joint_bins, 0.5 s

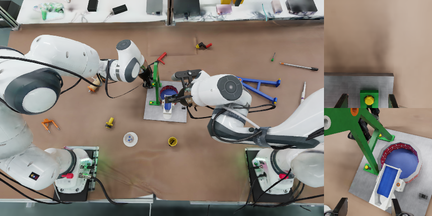R joints 23 -8 39 -142 -6 164 55, 271 -11 240, 28 38 -88, 29 -91 -30, 58. L joints -28 30 -11 -119 -23 157 -103, 467 113 36, -2 -25 -97, 100 -8 0, 52. Camera -10 28 930, 33 2 -94, 0 -100 -3

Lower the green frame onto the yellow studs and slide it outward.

128 128 128 128 128 128 128 177 128 131 128 129 128 130 128 155
